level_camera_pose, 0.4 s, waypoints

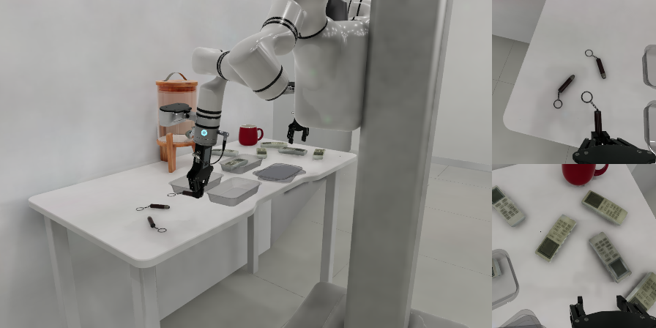R 208 338 1497, -6 99 15, 84 -3 54, 60. L -121 342 901, -16 98 8, 42 -1 91, 11. Camera 425, 0 28 96, 100 0 0
R552584624494599515584497554060 L470585475484598508542499591011

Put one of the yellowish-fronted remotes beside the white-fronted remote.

R572585633501599510600500497060 L470586475484598508542499591000
